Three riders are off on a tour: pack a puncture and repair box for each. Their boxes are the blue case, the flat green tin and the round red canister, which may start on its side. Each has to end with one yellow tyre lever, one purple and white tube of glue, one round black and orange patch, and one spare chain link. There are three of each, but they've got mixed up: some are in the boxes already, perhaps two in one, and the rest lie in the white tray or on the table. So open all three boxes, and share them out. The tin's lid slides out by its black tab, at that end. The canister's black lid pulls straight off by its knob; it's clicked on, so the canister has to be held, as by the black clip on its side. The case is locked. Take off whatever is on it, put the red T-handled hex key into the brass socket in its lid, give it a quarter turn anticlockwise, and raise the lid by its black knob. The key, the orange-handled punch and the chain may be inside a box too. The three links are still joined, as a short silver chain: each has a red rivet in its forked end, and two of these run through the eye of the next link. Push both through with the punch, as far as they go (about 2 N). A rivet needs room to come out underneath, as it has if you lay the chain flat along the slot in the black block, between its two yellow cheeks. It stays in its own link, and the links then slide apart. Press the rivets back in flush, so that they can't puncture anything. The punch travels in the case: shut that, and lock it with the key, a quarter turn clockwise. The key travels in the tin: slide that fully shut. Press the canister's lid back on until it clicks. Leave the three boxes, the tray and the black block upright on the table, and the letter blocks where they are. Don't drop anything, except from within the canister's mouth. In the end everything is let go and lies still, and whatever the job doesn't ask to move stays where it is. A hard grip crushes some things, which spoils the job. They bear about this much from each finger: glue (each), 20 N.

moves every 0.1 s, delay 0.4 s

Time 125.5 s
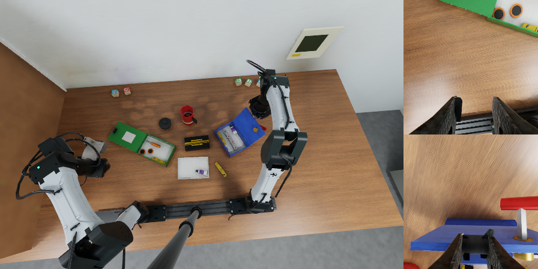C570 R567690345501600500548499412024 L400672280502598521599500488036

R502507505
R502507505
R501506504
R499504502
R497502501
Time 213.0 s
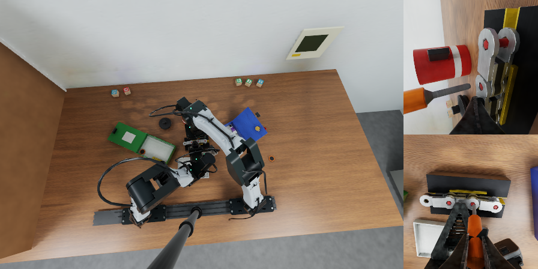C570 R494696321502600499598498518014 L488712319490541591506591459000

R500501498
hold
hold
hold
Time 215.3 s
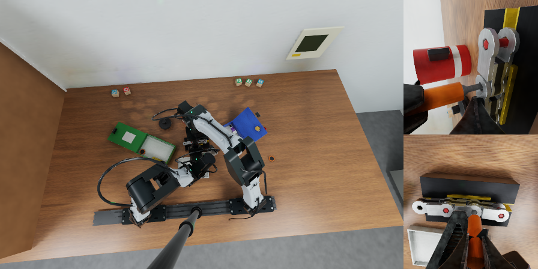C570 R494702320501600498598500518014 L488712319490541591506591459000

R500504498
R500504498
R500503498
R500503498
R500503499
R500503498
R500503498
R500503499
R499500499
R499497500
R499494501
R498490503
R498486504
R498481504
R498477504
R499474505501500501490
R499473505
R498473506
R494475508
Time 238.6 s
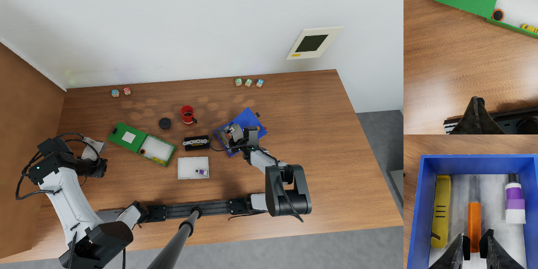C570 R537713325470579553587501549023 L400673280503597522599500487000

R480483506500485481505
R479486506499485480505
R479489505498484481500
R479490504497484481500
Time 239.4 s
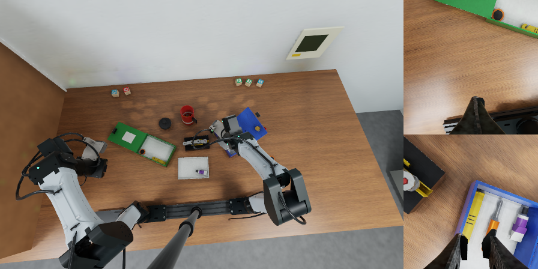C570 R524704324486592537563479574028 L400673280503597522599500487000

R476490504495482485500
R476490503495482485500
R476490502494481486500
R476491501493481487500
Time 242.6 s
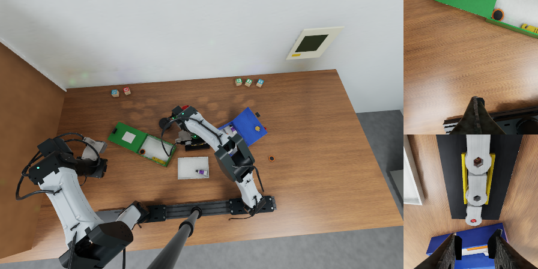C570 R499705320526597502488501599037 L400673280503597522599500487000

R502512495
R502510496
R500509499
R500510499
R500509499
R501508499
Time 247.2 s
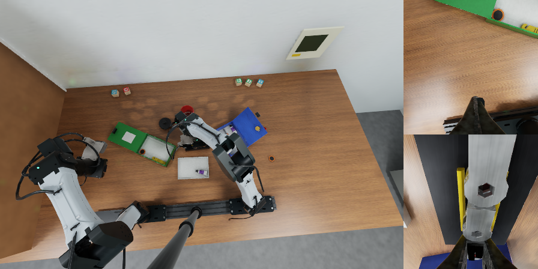C570 R501715319524597505487498599016 L400673280503597522599500487000

R515502502499502497500
R513502502500502497500
R510501503500501497500
R509501503500501497500
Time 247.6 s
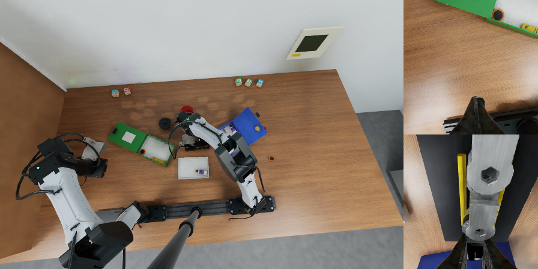C570 R502715319523597504487499599016 L400673280503597522599500487000

R508501504501501497500
R509501504501501497500
R508501503501501497500
R506502502
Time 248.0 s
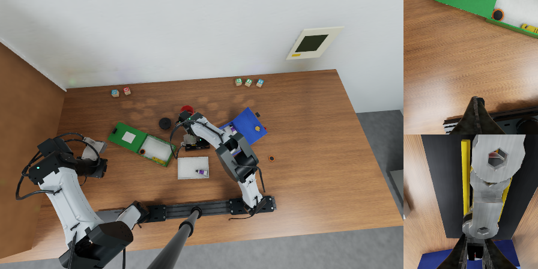C570 R504715319523597503487500599016 L400673280503597522599500487000

R504501502
R504501501
R503501501
R502501501
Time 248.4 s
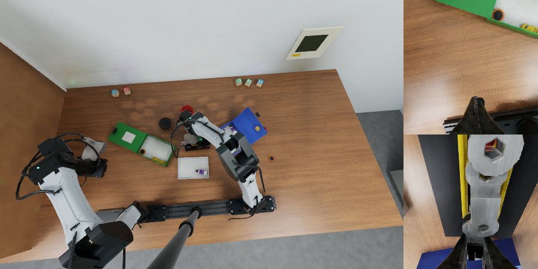C570 R504715320523597503488500599016 L400673280503597522599500487000

hold
hold
hold
hold
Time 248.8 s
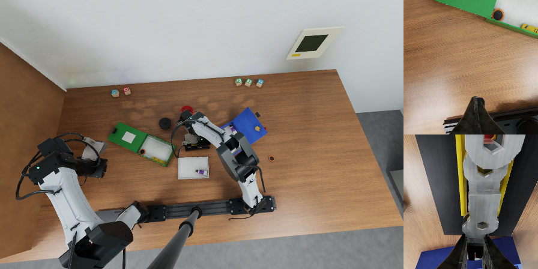C570 R505715320525597503488500599016 L400673280503597522599500487000

hold
hold
hold
hold
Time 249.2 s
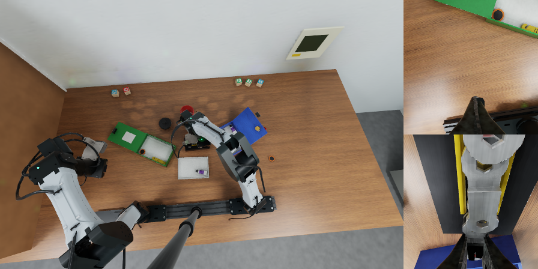C570 R506715320525597504488500599016 L400673280503597522599500487000

hold
R500501499
R501501499
R504501498
R507501498
R510501499
R512501499
R513501500
R511501500
R508501500
R506501499
R505501499
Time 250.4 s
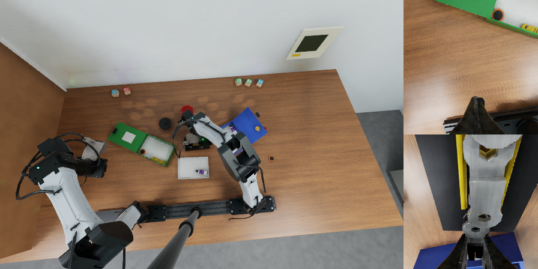C570 R508715320525597503488500599016 L400673280503597522599500487000

R505501499
R505501499
R504501499
R503501499
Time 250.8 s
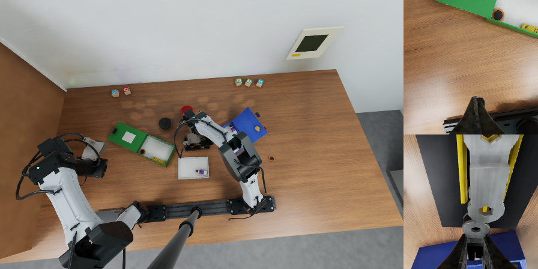C570 R509716320525597503487500599016 L400673280503597522599500487000

R502500499
hold
hold
hold
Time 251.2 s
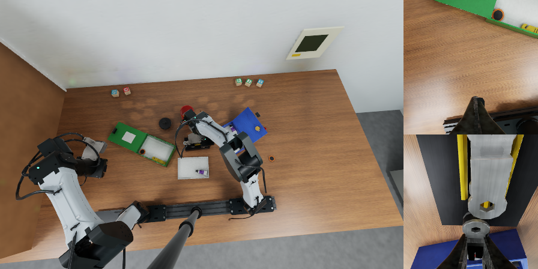C570 R510716320525597503488500599016 L400673280503597522599500487000

hold
R500497501500500500504
R499494502
R498488504
R498481504
R494472507
R489464512504500503500
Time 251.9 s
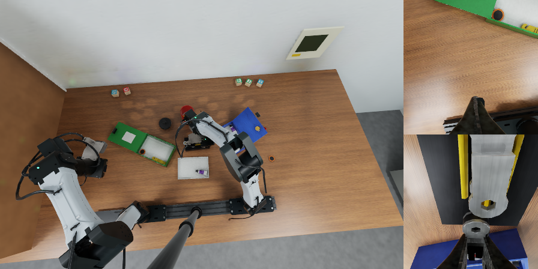C570 R510716320525597503487500599016 L400673280503597522599500487000

R483462519510505508500
R478463524515511511500
R476465525517517514500
R473465527518520517500
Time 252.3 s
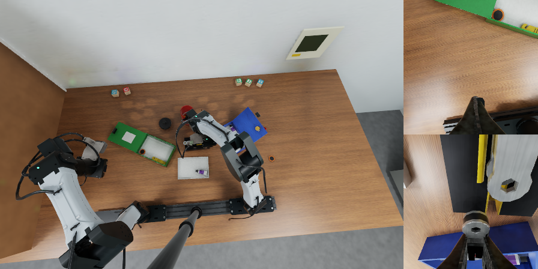C570 R513713318529596498488506599016 L400673280503597522599500487000

R472466526518522519500
R471466525517523519500
R471466523515523520500
R470465523515523521500
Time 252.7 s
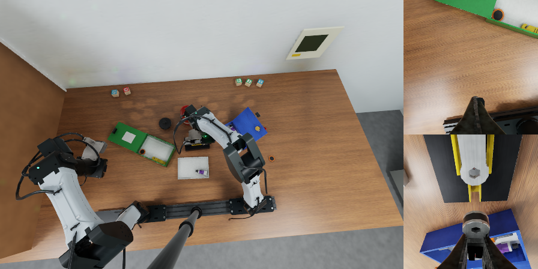C570 R510707323524597505499495600016 L400673280503597522599500487000

R470464524514523522500
R470462524514523523500
R471462523513523523500
R471461522512523524500
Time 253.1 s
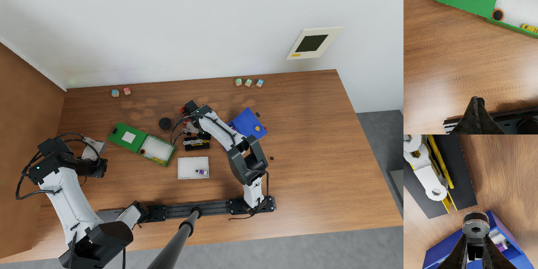C570 R505704328513598514521484596016 L400673280503597522599500487000

R471461522512522524500
R471460522511522525500
R472460521510522525500
R473460520509522526500
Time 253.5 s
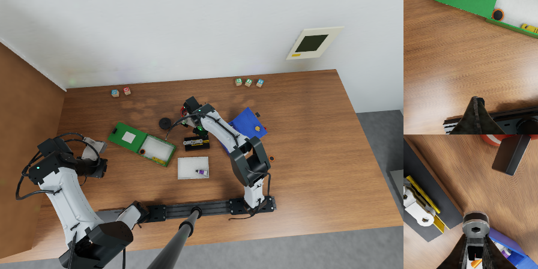C570 R500700334502598522544479587016 L400673280503597522599500487000

R472460519508521526500
R473460518507520526500
R476462515506517524500
R478464513505515521500
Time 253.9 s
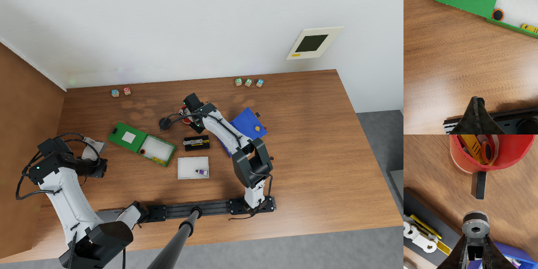C570 R495696340490594531565482574016 L400673280503597522599500487000

R482467507504510516500
R485470505504505512500
R486471504504502510500
R487471504505501509500
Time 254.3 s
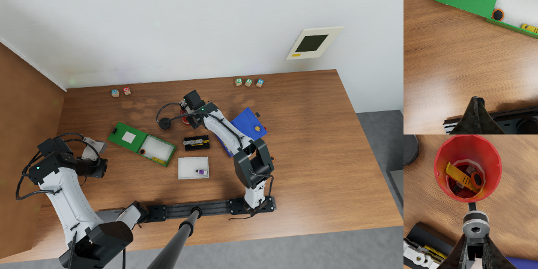C570 R490693345481591538580492559016 L400673280503597522599500487000

R487471504505500509500
R488471504505500508500
R489475503504500507500
R491481503503500505500
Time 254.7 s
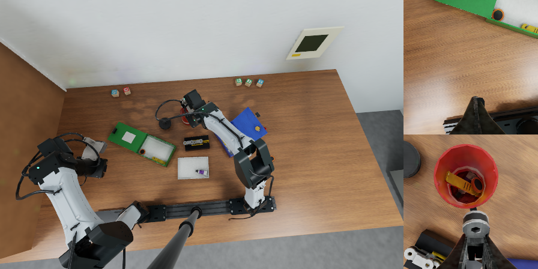C570 R490692345480590538583495556016 L400673280503597522599500487000

R493489502502500503500
R496495501
R497498500
R498499500
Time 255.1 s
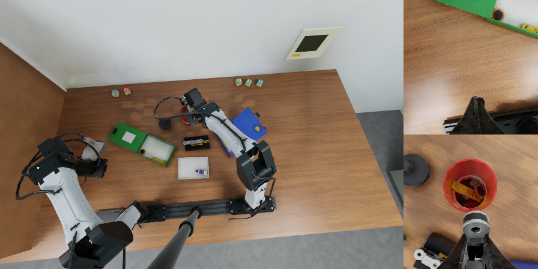C570 R488686346474588541584499555016 L400673280503597522599500487000

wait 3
R494499508497499497500
R488498515493499495500
R481506524489499493500
R480524525485499490500
R484538518488499492500
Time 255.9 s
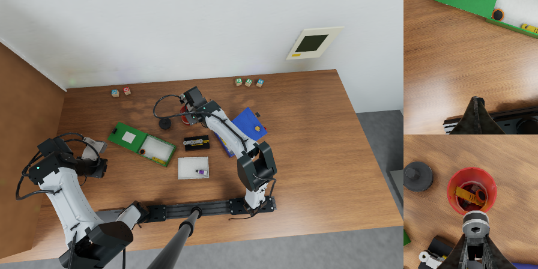C570 R487683347474587541584500554016 L400673280503597522599500487000

R489542511493499495500
R495540500495499496500
R496536500496499497500
R498541496494499496500
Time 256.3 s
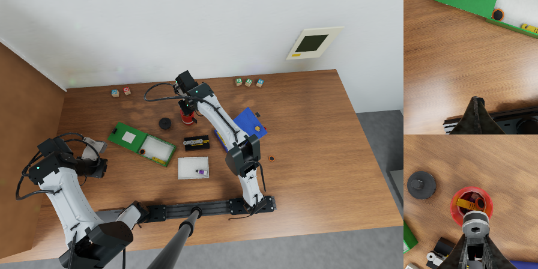C570 R481680356479592533584500554016 L400673280503597522599500487000

R501546493493499495500
R501547492493499495500
R502545491492499495500
R502540491493499495500
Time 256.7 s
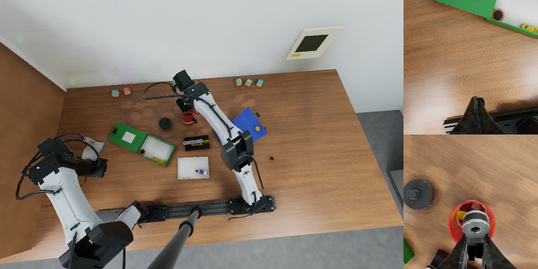C570 R480684358478591535584500554016 L400673280503597522599500487000

R501539492493499495500
R502541491493499495500
R501540492493499495500
R502540491492499495500
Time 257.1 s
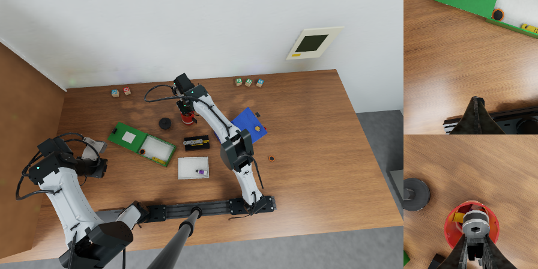C570 R479688359478591535584500554016 L400673280503597522599500487000

R502537491493499495500
R502537491493499495500
R503537490492499495514
R503535490492499495512
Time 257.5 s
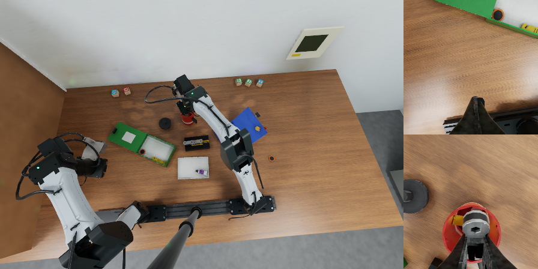C570 R479690359478591535584500554016 L400673280503597522599500487000

R503535490492499495506
R502531491493499495500
R501521493495499497500
R500508496
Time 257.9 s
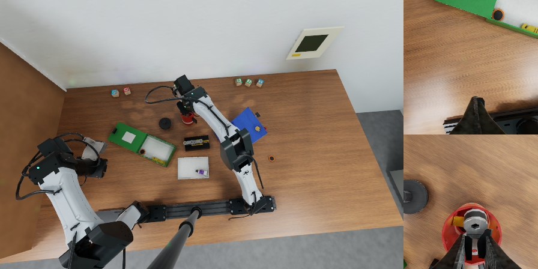C570 R479691359478591534584500554028 L400673280503597522599500487000

R501500498
R501498499
R501498499
R500498500
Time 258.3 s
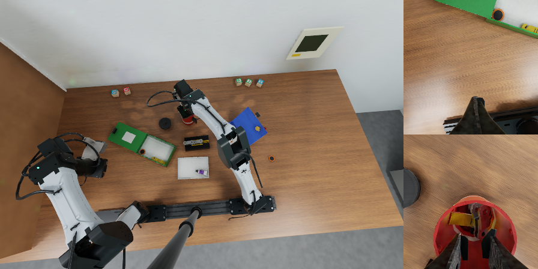C570 R480700357481594529584500555027 L400673280503597522599500487000

R500498500
R500497500
R500497500
R500498501
R500498501
R500497501
R500498501
R500498501
R500498501
R499495502
R498492504
R497485506
R494479510503500501500
R495477508
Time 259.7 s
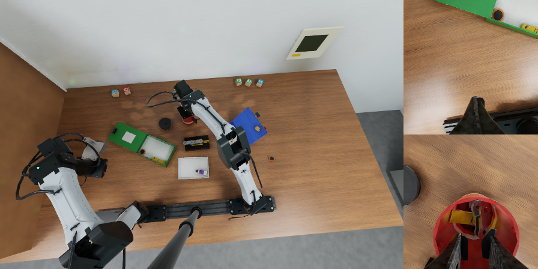C570 R480700356482594528583500555027 L400673280503597522599500487000

R496476507
R499482499501494497500
R500488492501488495500
R503499483500482492500
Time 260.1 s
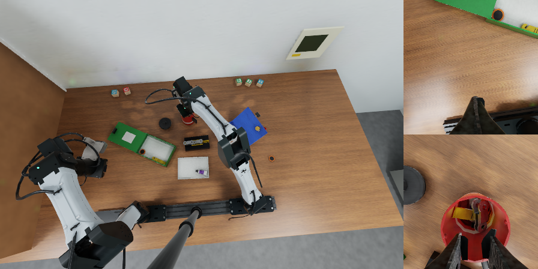C570 R480693356482594528583500555027 L400673280503597522599500487000

R504500479500479491500
R507499475500477491500
R508492476502476492500
R508489476502475493506
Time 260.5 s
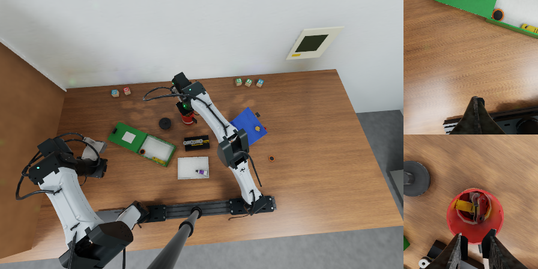C570 R480689355483595525580498560027 L400673280503597522599500487000

R507489477502475493506
R507493477501474493500
R508496476500474493500
R509496474500474493500
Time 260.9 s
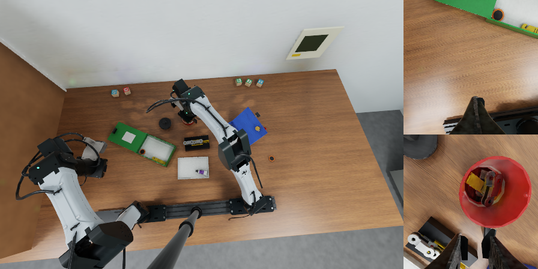C570 R484693345489598516562494579030 L400673280503597522599500487000

R510496474499474494500
R510495474499474494505
R510495475499474494505
R509496474498474495500
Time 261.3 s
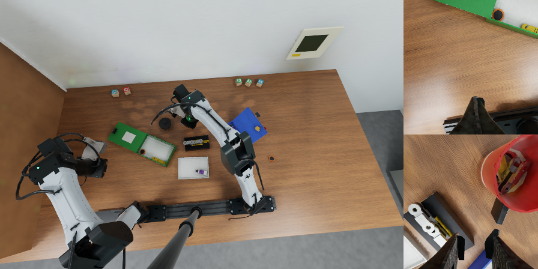C570 R486695336492599510540494592033 L400673280503597522599500487000

R509497474498474495500
R507503478498477497500
R506507483499480498500
R504509487500484499500
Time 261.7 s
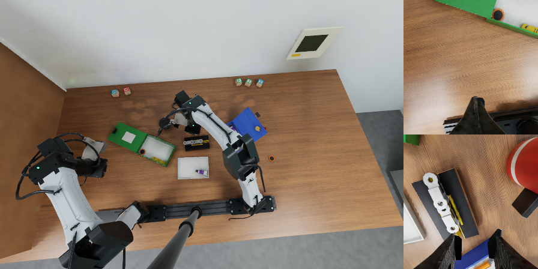C570 R490696328496600504515496599037 L400673280503597522599500487000

R501504492501489500500
R499501496502493501500
R498500500503496501500
R498501501503498501500
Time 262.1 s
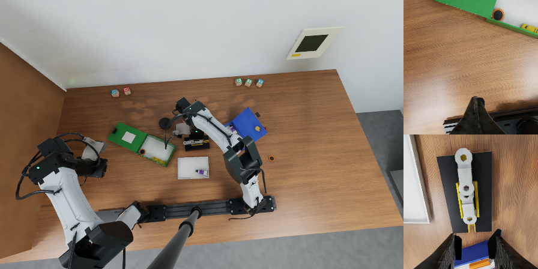C570 R493701321501600498494502600037 L400673280503597522599500487000

R499502500
R499503501
R499504500
R499503501
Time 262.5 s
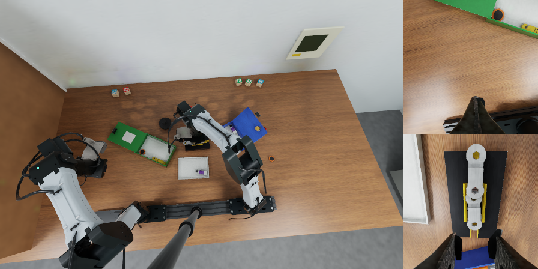C570 R493703320501600498489502599037 L400673280503597522599500487000

hold
hold
hold
hold
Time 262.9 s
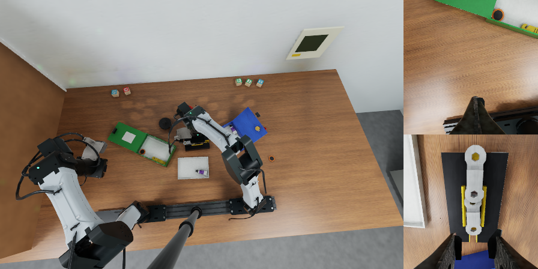C570 R493706320500600499489501599037 L400673280503597522599500487000

R500498500
R500497501
R500497501
R500496501
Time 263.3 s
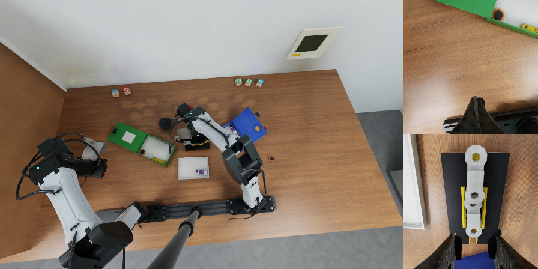C570 R493706319500600499489501599037 L400673280503597522599500487000

R500497501
R500498501
hold
hold
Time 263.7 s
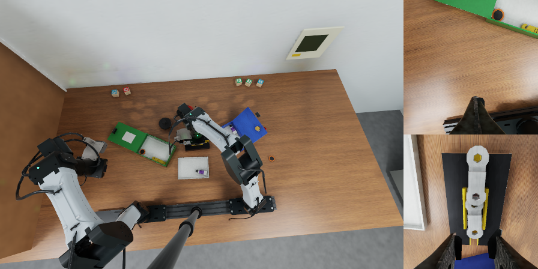C570 R493706319500600499488501599037 L400673280503597522599500487000

hold
R502508499
R503515498
R504514496
R503513497
R502511499
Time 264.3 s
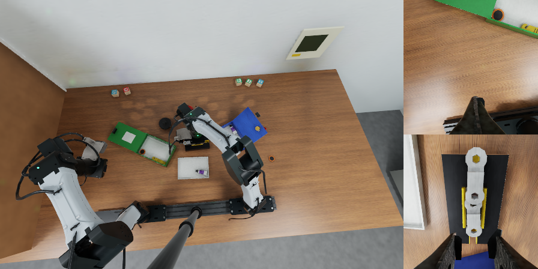C570 R492706320499600500488499599037 L400673280503597522599500487000

R502512500
R502512499
R502511499
R502513499
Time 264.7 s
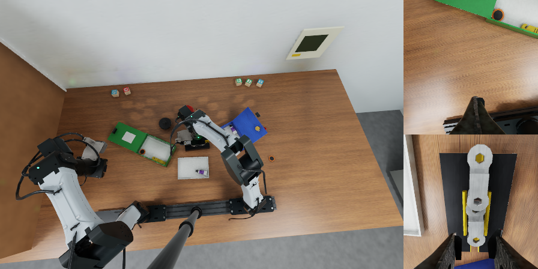C570 R493710319499600501488499599037 L400673280503597522599500487000

R501514500
R501515501
R502514499497500498500
R502514498497500498500
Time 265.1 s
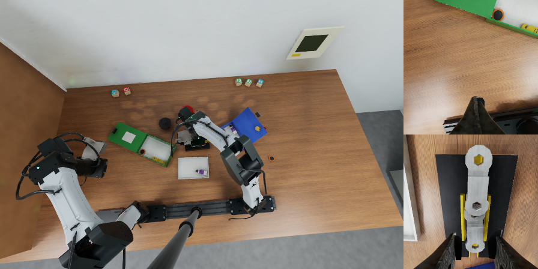C570 R493711319498600502488498599037 L400673280503597522599500487000

R503514498497500498500
R503514498497500498500
R503514497497500497494
R503514497497500497494
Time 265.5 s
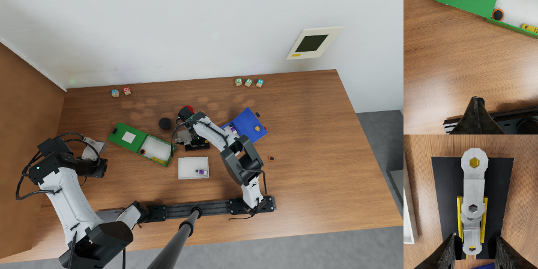C570 R492712320497600503488497599037 L400673280503597522599500487000

R503513498497500498489
R502509499498500498489
R501504500499500499489
R501501501500501500489
